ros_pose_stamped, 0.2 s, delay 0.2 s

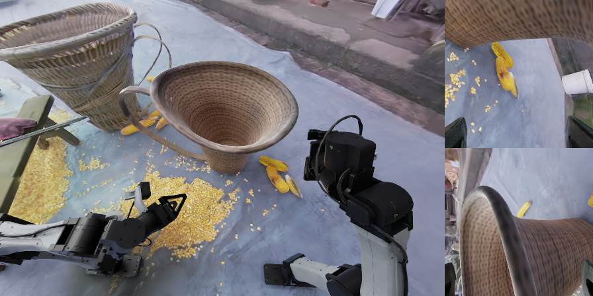R 259 -312 505, 91 -8 -42, -42 -14 -90, 90. L 134 67 368, 76 -55 -33, -2 -54 84, 70. Camera -86 -66 900, 63 1 -77, 5 -100 2
right_pose: {position: {x: 0.2594, y: -0.3121, z: 0.5046}, orientation: {x: -0.620, y: 0.568, z: -0.430, w: 0.327}}
right_gripper: {position: 0.0896}
left_pose: {position: {x: 0.1336, y: 0.0670, z: 0.3680}, orientation: {x: 0.794, y: 0.193, z: 0.375, w: 0.438}}
left_gripper: {position: 0.0696}

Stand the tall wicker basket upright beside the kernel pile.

right_pose: {position: {x: 0.2585, y: -0.3131, z: 0.5031}, orientation: {x: -0.653, y: 0.534, z: -0.446, w: 0.298}}
right_gripper: {position: 0.0898}
left_pose: {position: {x: 0.1336, y: 0.0670, z: 0.3679}, orientation: {x: 0.794, y: 0.193, z: 0.374, w: 0.438}}
left_gripper: {position: 0.0700}
